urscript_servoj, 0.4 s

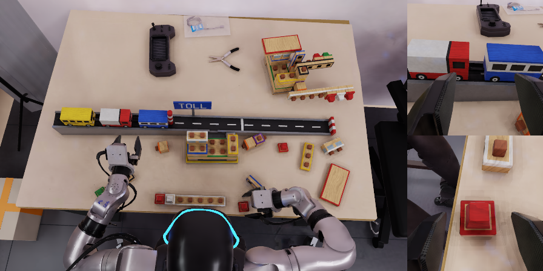R joints -42 -85 71 -4 39 -25 52, 172 -135 27, -12 75 -65, 99 15 0, 56. L joints -4 61 6 -32 -70 25 31, 332 235 145, 97 2 -26, 2 -100 0, 51. Camera 49 -6 985, 34 2 -94, 6 -100 0
servoj([-0.7310, -1.4889, 1.2321, -0.0653, 0.6844, -0.4308, 0.9030]) # right
rq_move(80) # right
servoj([-0.0764, 1.0641, 0.0978, -0.5518, -1.2177, 0.4279, 0.5422]) # left
rq_move(95) # left

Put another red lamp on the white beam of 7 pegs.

servoj([-0.7161, -1.4429, 1.2456, -0.0487, 0.6483, -0.4242, 0.8632]) # right
rq_move(83) # right
